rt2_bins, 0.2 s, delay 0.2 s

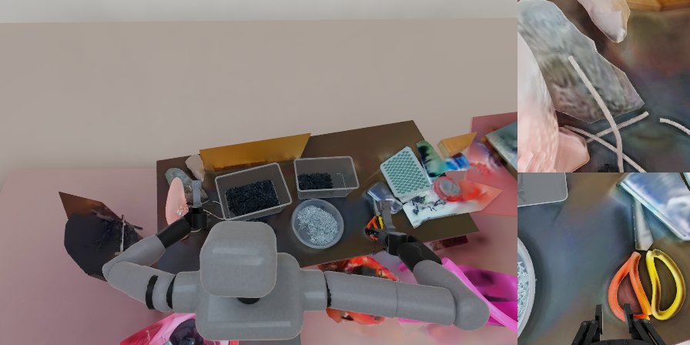R 299 -524 69, 47 -5 -88, -9 -100 1, 26. L 399 262 12, 37 19 -91, 12 -98 -16, 6. Camera -102 -24 1284, 50 0 -87, -1 -100 0

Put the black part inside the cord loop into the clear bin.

0 128 128 128 128 128 128 160 129 117 154 124 112 111 255
